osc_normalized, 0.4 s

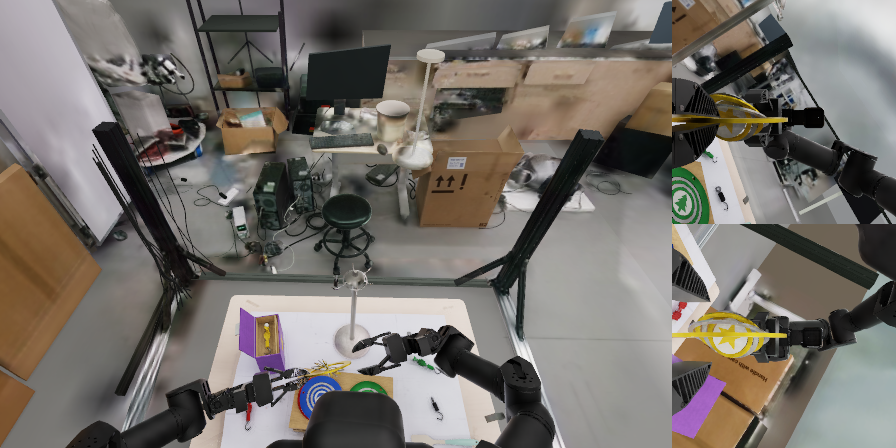R 354 -25 264, -33 94 -1, 82 29 50, 49. L 309 122 264, 31 -95 0, -83 -27 -50, 4. Camera -75 20 1256, 71 2 -71, 2 -100 -1

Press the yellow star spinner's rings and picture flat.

[-0.116, 0.223, -0.021, -0.085, -0.033, 0.142, -0.06, 0.000, 0.000, 0.000, 0.000, 0.000, 0.000, 1.00]
